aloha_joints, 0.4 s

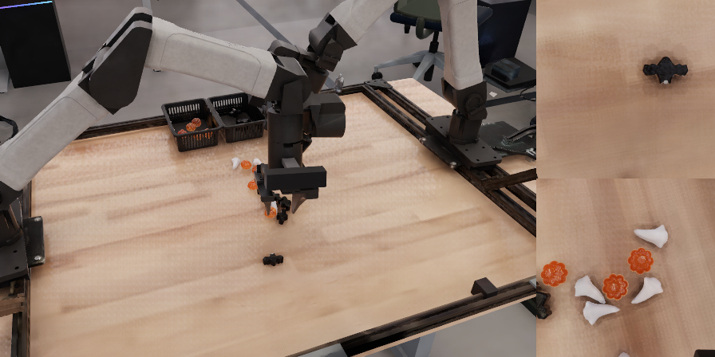R joints -5 107 64 -23 3 5, 74 -93 39, 12 38 -92, 96 -29 1, 33. L joints -15 142 122 -71 13 93, -74 -6 34, -22 7 -97, 21 98 3, 43. Camera -727 264 595, 77 -29 -57, -35 -94 0
[-0.261, 2.486, 2.125, -1.246, 0.232, 1.620, 0.59, -0.084, 1.873, 1.117, -0.401, 0.048, 0.096, 0.45]

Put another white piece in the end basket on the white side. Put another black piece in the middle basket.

[-0.257, 2.504, 2.098, -1.183, 0.244, 1.607, 0.59, -0.088, 1.926, 1.096, -0.327, 0.040, 0.083, 0.47]
